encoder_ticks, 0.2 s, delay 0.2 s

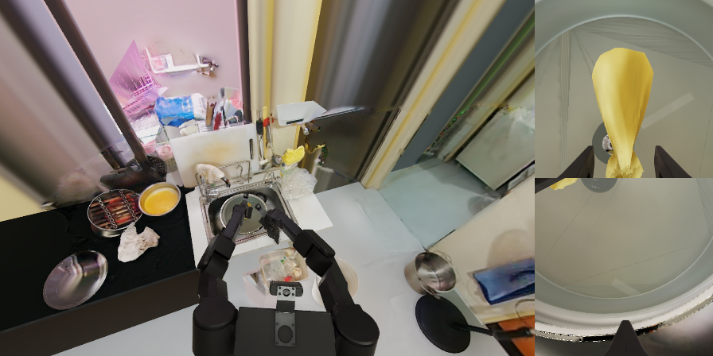R joints -56 -4 64 -38 -45 13 54, 578 86 9, 26 33 -91, 79 -61 0, 0. L joints 46 -14 -35 49 33 7 -57, 639 201 8, 48 -6 -88, -14 -99 -1, 38. Camera -76 65 1231, 63 1 -78, 5 -100 3
1411,2003,2773,1610,1539,2201,2661,0,2566,1892,1653,2608,2425,2127,1400,38

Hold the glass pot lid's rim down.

1411,1998,2773,1627,1534,2206,2666,0,2565,1898,1650,2567,2427,2107,1431,34
